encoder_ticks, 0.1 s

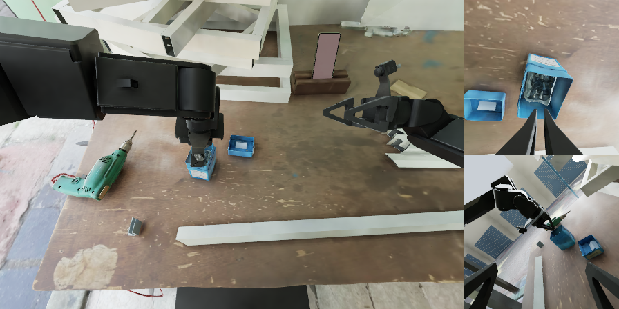R joints -43 49 71 -64 -126 69 47, 523 -203 210, 1 100 -1, 70 -1 -71, 99. L joints 74 -22 -100 103 -59 -83 39, 500 110 122, 1 12 -99, -2 99 12, 8. Torso joints 14. Base. Camera 217 25 560, 51 1 -86, 0 -100 -2
1563,2605,2858,1317,613,2837,2583,99,2888,1798,905,3216,1372,1103,2493,8,14,0,0,2048

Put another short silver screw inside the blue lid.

1563,2605,2858,1317,613,2837,2583,100,2888,1798,895,3216,1418,1113,2451,7,14,0,0,2048
